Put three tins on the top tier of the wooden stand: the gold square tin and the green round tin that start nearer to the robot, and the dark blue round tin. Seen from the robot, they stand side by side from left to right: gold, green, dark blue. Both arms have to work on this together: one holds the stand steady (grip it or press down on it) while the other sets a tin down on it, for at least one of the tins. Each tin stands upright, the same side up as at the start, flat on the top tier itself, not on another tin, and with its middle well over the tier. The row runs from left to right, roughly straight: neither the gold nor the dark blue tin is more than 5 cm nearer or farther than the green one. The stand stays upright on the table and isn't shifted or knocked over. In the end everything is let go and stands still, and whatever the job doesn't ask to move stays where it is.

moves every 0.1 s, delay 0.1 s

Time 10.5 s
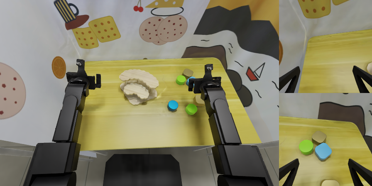C560 R581633347514554583598483495084e581607229 L436627352489549586599516503099e431607233

R485508490496494500500
R480510486494491499500
R479512483492489499500
R480510483491486499500
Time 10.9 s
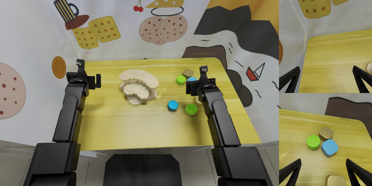C560 R573636344505560580598483507084e583607229 L436627352489549586599516503099e431607233

R482509483490484499500
R480511481488482499500
R478513480486481498500
R477511482487480498500
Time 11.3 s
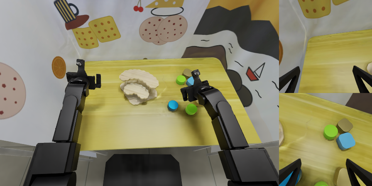C560 R564641336487574566593487534084e589605229 L436627352489549586599516503099e431607233

R478509485488481499500
R482508489489483498500
R483510488489485498500
R483512487490487499500
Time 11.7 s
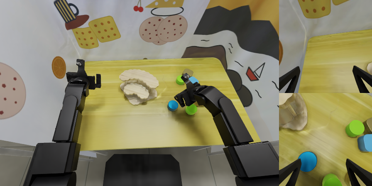C560 R555644330473584548581493558084e593602233 L436627352489549586599516503099e431607233

R484511488492489499500
R487510490494492499500
R488509490495494500500
R492507492497496500500
